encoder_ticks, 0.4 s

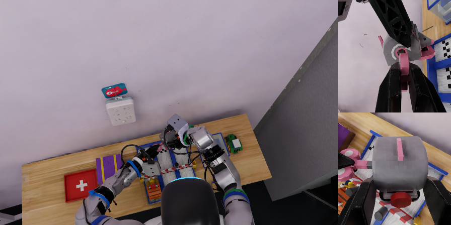R joints -61 -14 23 29 16 72 35, 353 12 145, 23 53 -82, 70 -67 -24, 50. L joints -32 48 -56 13 11 -19 10, 323 71 153, 69 -69 -23, -49 -21 -85, 8. Camera -32 31 1159, 44 -1 -90, -5 -100 -1
1354,1894,2307,2373,2233,2873,2445,50,1681,2597,1415,2193,2173,1832,2164,8

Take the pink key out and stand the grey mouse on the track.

1354,1894,2307,2373,2233,2876,2444,8,1657,2618,1360,2135,2508,1995,2267,0
